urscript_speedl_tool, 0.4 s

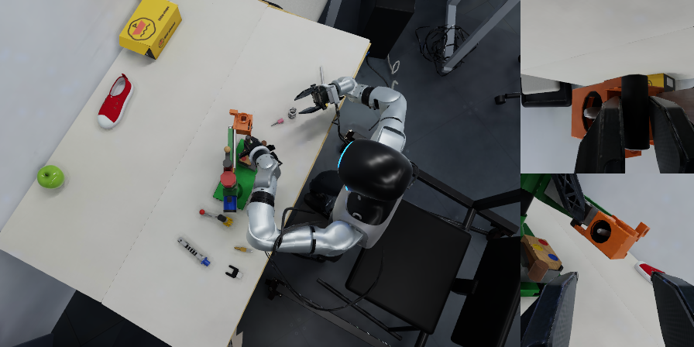R 125 1014 468, -87 -13 -47, -34 -54 77, 41. L -34 1027 357, -35 62 70, -88 3 -47, 15. Camera 1159, 0 97 24, 100 0 0

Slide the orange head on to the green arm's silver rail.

speedl(in_tool([0.000, 0.000, 0.000, 0.00, 0.00, 0.00]), a=5) # right
rq_move(123) # right
speedl(in_tool([-0.009, -0.005, 0.001, 0.03, -0.01, -0.01]), a=5) # left
rq_move(255) # left
